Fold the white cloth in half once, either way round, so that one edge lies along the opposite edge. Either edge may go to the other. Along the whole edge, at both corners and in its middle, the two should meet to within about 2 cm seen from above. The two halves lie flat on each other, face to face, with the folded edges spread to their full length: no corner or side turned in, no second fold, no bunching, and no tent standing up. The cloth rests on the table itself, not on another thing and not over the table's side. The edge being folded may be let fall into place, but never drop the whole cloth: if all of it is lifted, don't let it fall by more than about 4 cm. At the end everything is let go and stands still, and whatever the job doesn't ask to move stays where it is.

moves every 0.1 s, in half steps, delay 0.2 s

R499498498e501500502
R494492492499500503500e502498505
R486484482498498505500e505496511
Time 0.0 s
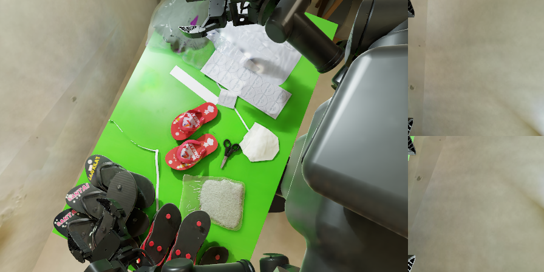C581 R479652372405528513514499599106e610640315 L416651218424525560561498579105e549645177

R480478474496498506500e507492516
R476474465492498508500e510490522
R475472454491498509500e514488527
R476474445488498508500e516484530
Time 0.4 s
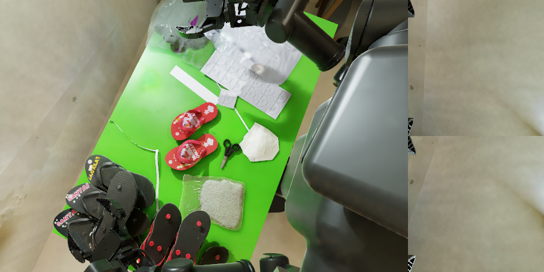C581 R476649369404525513514503599106e611639317 L416651218424525560561498579105e549645177

R477478434485496505500e515482535
R480486426481496502500e516480537
R487494421478496499500e515476539
R494508413475496493500e516474541
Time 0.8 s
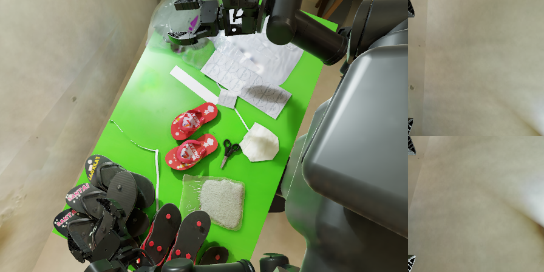C581 R471644358403521510513514598106e614636323 L416651218424525560561498579105e549645177

R503520409473498488500e515472544
R515534401470498481500e515468544
R529550397469496474500e513466544
R545562395470496467500e512464543
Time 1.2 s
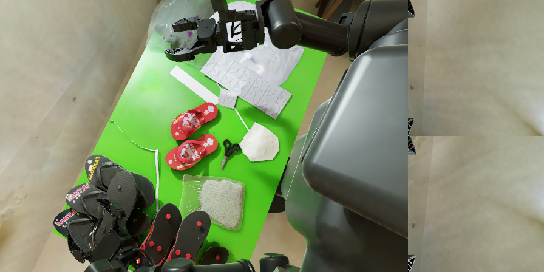C581 R471646341404529505514533593106e617630332 L416651218424525560561498579105e549645177

R565572395471498460500e512464541
R582576394473496455500e510462542
R602582394475494450500e507460541
R619580399478494446500e506460539
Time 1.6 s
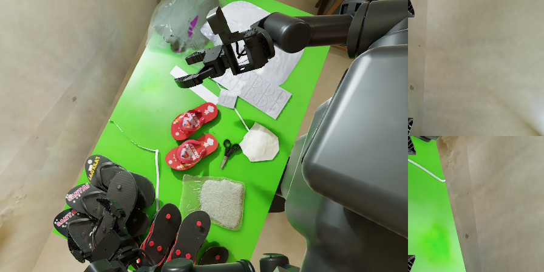C581 R482659320415552495525548584106e619623341 L416651218424525560561498579105e549645177

R637574404481492443500e505460537
R650566414485490441500e502462534
R657552424487490442500e501462532
R660538436490488443500e498464529
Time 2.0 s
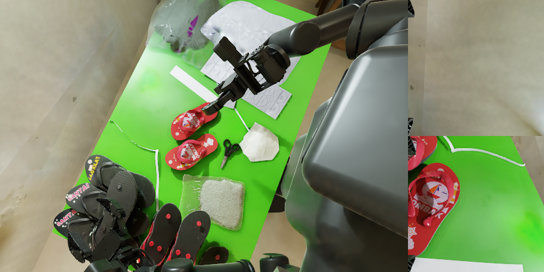C581 R507675301443580483542547578106e620615348 L416651218424525560561498579105e549645177

R656526446494486446500e496468526
R646514459496486451500e495472524
R634502467498488455500e496474519
R617496477498488461500e497478517
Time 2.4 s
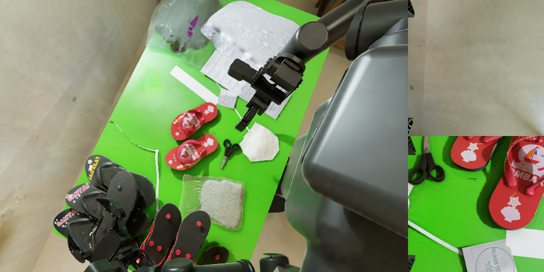C581 R540683289481595474552532579106e620609354 L416651218424525560561498579105e549645177

R591490484498490470500e497482512
R567492492499492478500e498486510
R539494494499496487500e498492505
R516498497e499496503
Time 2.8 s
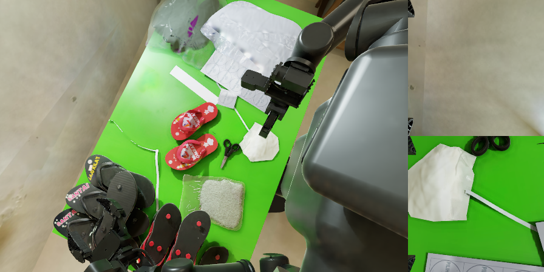C581 R561682285507596472553520583106e619604357 L416651218424525560561498579105e549645177

R506498499
hold
hold
hold
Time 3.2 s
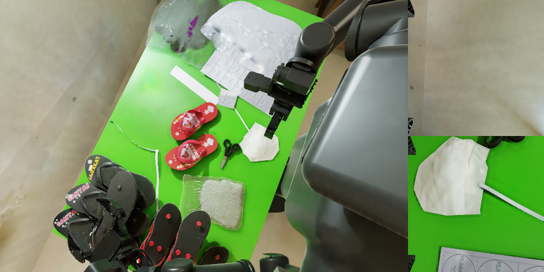C581 R565682284511595472553518583106e619603358 L416651218424525560561498579105e549645177

hold
R494528501500498500460
R488558503500498500460
R489570505500500500460
R492564506502500499460
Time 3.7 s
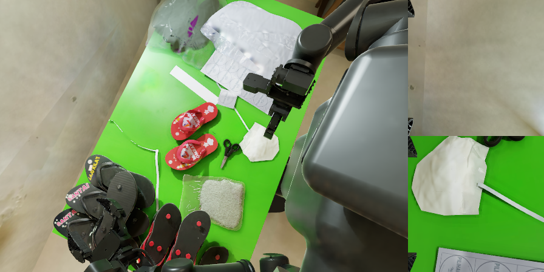C581 R564685284512595472552518584094e619605357 L416651218424525560561498579105e549645177

R495548502502500499465e487518495
R496536500500500500475e486510502
R499524503500500500487
R501516502500500500495
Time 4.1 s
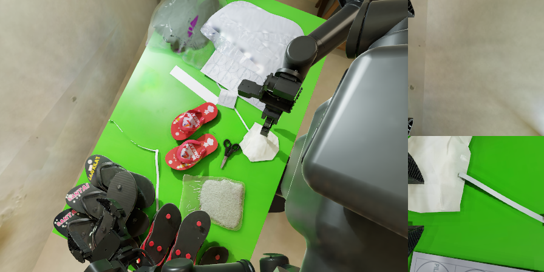C581 R563696285512595472552518584044e618611354 L416651218424525560561498579105e549645177

R500508500500500500463
R500504500500500500464
R498502501500500500475
R500502500500500500492
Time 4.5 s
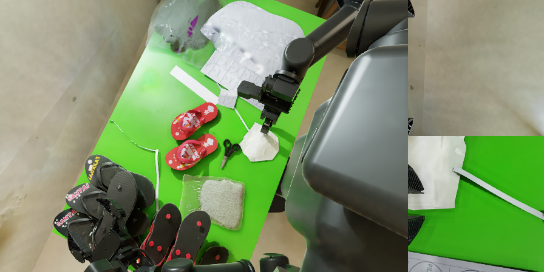C581 R563699285512595472552518584017e617612354 L416651218424525560561498579105e549645177

R500500500500500500492
R500500500500500500492
R516480497506500493492
R532460493511500486492
R518440472513502479492
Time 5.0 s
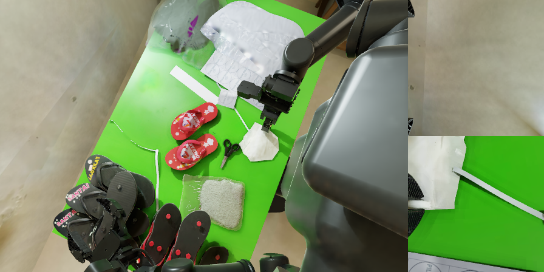C581 R563698286513596474552516584009e616612354 L416651218424525560561498579105e549645177

R500430461515504476492e363518552
R484456470507502490492
R499480503510498493492e411480555
R502494510506496499492e464488523
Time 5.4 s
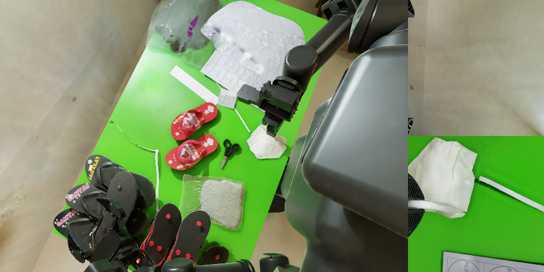C581 R566688280524595480556503583009e610616354 L416651218424525560561498579105e549645177

hold
hold
hold
hold
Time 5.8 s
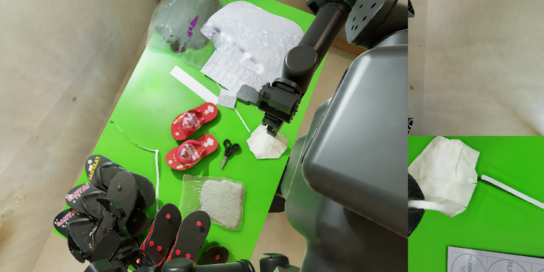C581 R566686281526595483555499583009e599614360 L416651218424525560561498579105e549645177

R482482479509502490492
R467464460516506482492
R451464454525504478492e168472485
R447474460535502476492e168468442
R459490492538498483492e242456441
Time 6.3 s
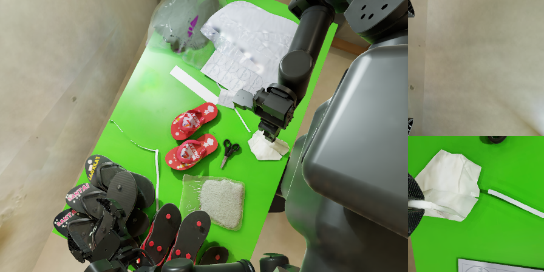C581 R563683273531593481559497581009e582615360 L416651218424525560561498579105e549645177

R450510496539498489492e304464418
R448518471530502489492
R465512470516502493492
R469522470515504495492e440496433
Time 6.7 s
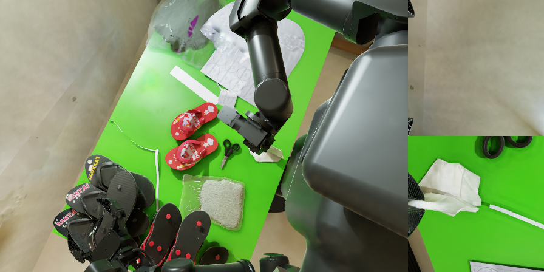C581 R556681267544590499558472576009e541612349 L416651218424525560561498579105e549645177

R469538465524506489492e440502413
R471530474517504495492
R483524486511504495492
R491528489513502494492
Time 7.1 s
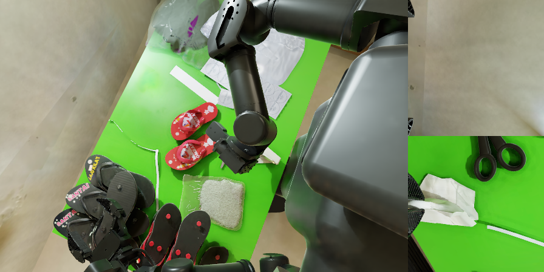C581 R550686260549587509559460570009e528613333 L416651218424525560561498579105e549645177

R493520490509500496523
R499506498504500498523
R501502502502500499519
R501500502502500499508
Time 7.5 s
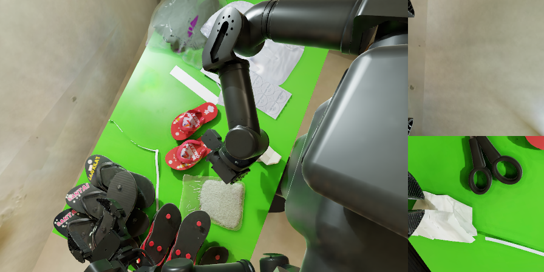C581 R548690258552585513558454567017e525614327 L416651218424525560561498579105e549645177

hold
hold
hold
hold
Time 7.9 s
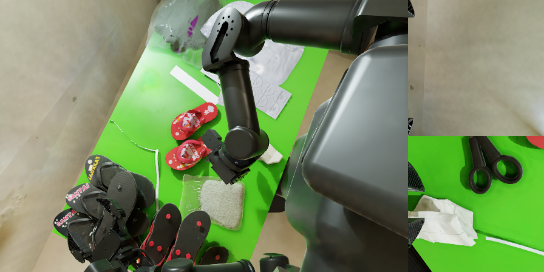C581 R548690258552584513558453567031e525614327 L416651218424525560561498579105e549645177

R499470507491500509540
R497438512480500515540
R507426516474500520540
R522432519471500524540
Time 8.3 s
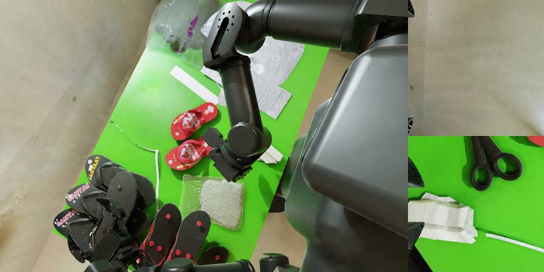C581 R548686259549586510560458568049e526613330 L416651218424525560561498579105e549645177

R522460514482500513536
R510486507495500502524
R500498500498500501512
R499498498
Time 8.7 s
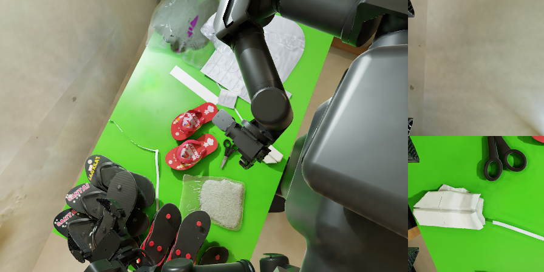C581 R551676262539592497564475573098e531608343 L416651218424525560561498579105e549645177

hold
hold
hold
hold
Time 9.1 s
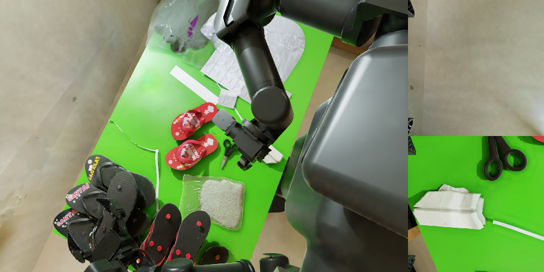C581 R551676262539592497564476573106e531608343 L416651218424525560561498579105e549645177

hold
hold
hold
hold
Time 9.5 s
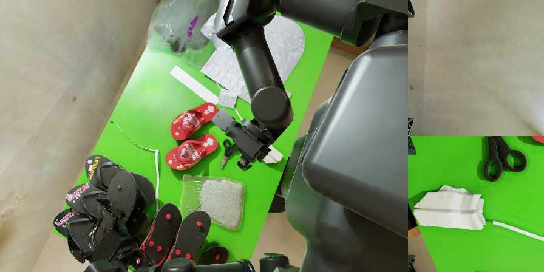C581 R551676262539592496564476573106e531608343 L416651218424525560561498579105e549645177

hold
hold
hold
hold
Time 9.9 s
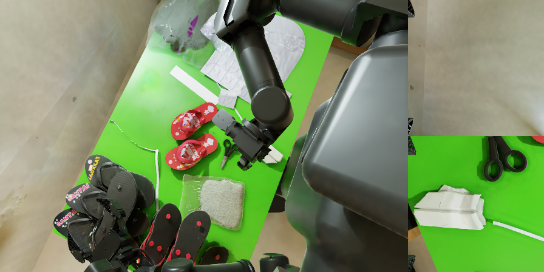C581 R551676262539592496564476573106e531608343 L416651218424525560561498579105e549645177

hold
hold
hold
hold
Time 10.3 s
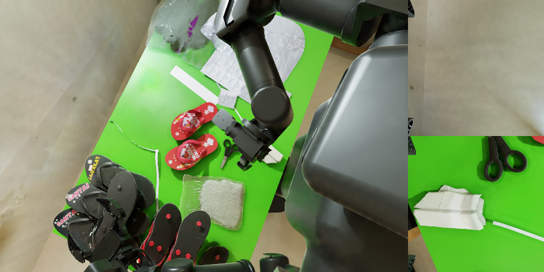C581 R551676262539592496564476573106e531608343 L416651218424525560561498579105e549645177

done
